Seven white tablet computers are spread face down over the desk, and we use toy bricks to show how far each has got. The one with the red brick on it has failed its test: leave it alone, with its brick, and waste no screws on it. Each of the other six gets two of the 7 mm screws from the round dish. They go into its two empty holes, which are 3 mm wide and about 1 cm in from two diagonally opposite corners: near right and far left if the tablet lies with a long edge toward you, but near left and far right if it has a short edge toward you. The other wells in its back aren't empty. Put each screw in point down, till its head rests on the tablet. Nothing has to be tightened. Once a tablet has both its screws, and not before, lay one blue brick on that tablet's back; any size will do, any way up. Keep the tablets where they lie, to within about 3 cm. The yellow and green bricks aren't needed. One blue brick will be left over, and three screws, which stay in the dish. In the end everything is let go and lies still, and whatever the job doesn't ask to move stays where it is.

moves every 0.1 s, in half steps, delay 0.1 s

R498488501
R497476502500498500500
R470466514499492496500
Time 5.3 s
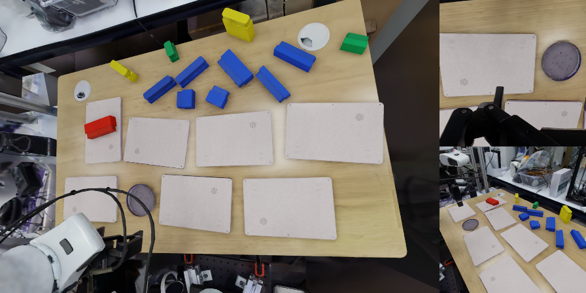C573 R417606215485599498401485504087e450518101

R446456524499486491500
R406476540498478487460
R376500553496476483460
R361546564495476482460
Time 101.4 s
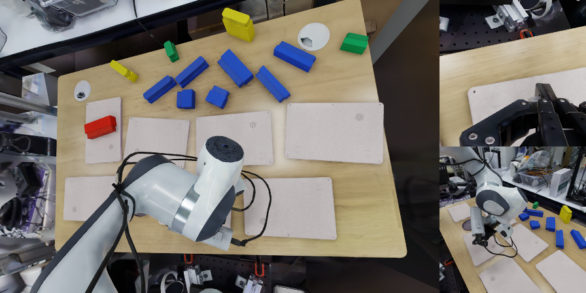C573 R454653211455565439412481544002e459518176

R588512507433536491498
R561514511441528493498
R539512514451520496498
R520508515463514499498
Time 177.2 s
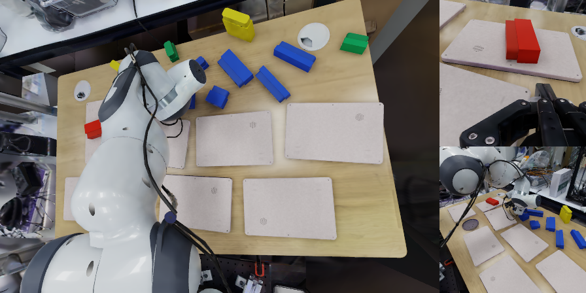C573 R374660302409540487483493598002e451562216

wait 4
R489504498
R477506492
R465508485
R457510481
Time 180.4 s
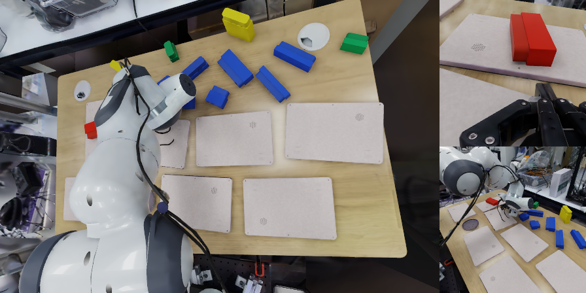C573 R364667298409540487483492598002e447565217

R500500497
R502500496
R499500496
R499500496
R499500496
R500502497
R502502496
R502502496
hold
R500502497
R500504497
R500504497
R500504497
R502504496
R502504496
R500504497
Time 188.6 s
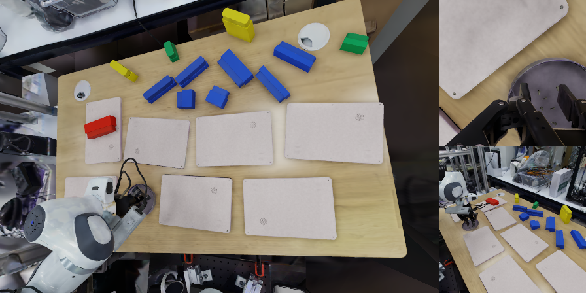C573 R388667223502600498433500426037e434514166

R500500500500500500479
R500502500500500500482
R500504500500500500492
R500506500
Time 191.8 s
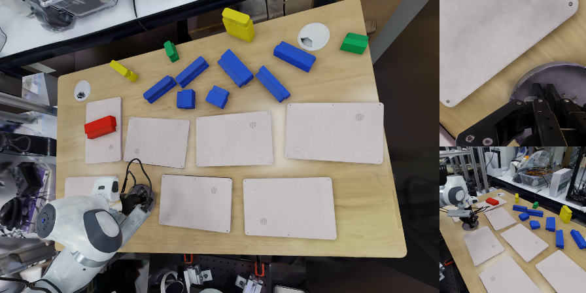C573 R388672223503600498433501426010e433516172

R497504500
R497504500
R497504500
hold
R497504500498500501490
R497504500498500501490
R500504500498500501493
hold
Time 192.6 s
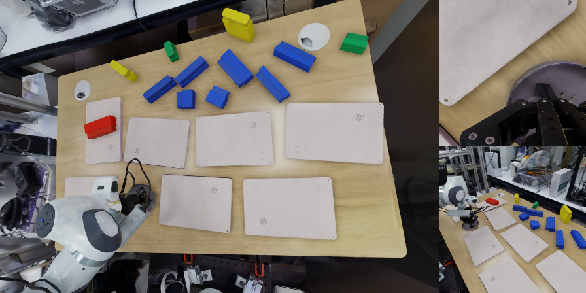C573 R387672223503600498433500425002e433516172

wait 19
R503492500
R503480500
R499458498494502495498
R495438496489502491498
R480422489481502484498
R470410485477500477498
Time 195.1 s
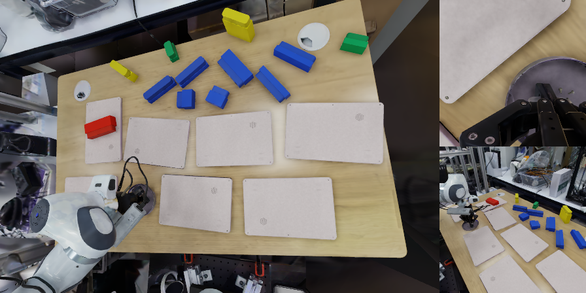C573 R386669224507599493431500427002e432516171

R450412474469500470498
R433420467464504467498
R411436460460506464498
R396456456456508462498
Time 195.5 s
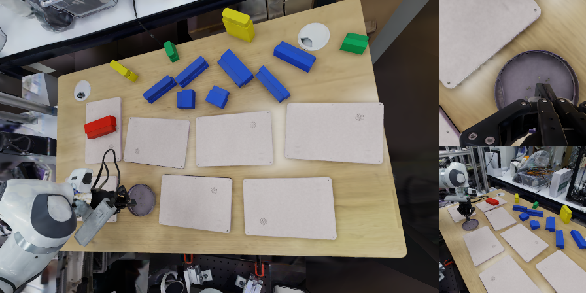C573 R377656220527593476431502428002e427519174

R387476457453508462498
R384488460452508460498
R384498464455508461498
R387500467455508461498
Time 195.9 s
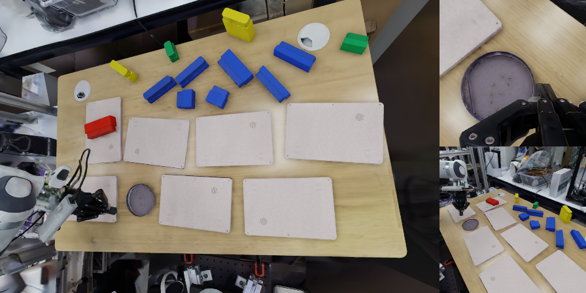C573 R364653214542581460429502429002e417530184

R396504473458506461498
R402504479459506463498
R412506483463506468498
R421506485465508471498
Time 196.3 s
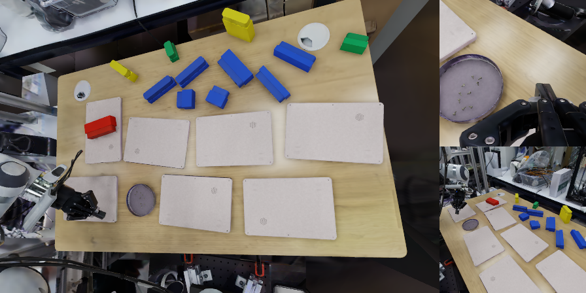C573 R353656210557562446429504430002e402552194

R433506488469508477498
R441502490474508484498
R451498493479506491498
R458492493482506495498
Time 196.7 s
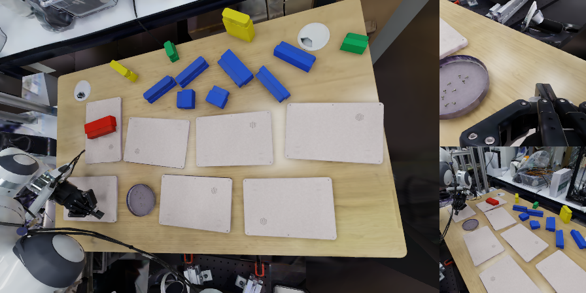C573 R347661209564547439429507430002e392576196

R464486494487506499498
R468484493490506502498
R472480495491506504498
R475478493492504506498
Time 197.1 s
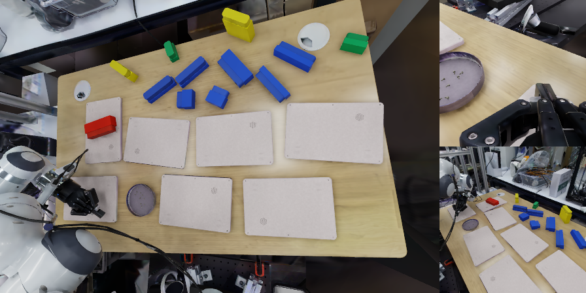C573 R346664209565544437428507431002e389587194

R477476492492504506498
R479474491493504505498
R481472491493502505498
R481470491495502506498
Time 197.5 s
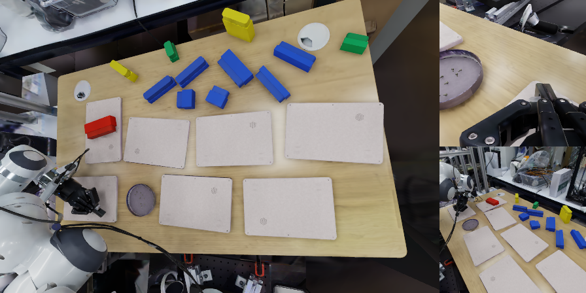C573 R345665209564543437428507431002e388590194

R481470491493502507498
R483468490493502507498
R487470492495502506498
R492478496
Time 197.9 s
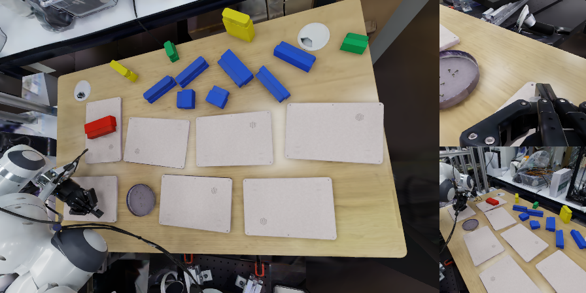C573 R343662208562543435427504432002e388590193

R499484498e500490500
R502488499
R504494499
R506498498
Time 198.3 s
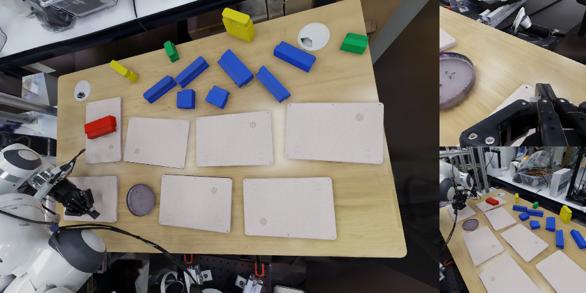C573 R342660208562544435426503432002e388589193

R506502498e500500500
R504502499e500502500
hold
hold
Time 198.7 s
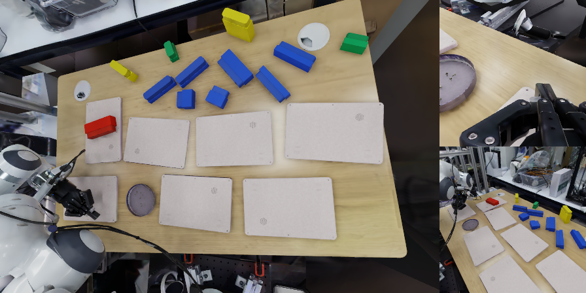C573 R343660208563543435427503432002e388589194

R501502504
R501502504
R498504504
R497504502e499508498
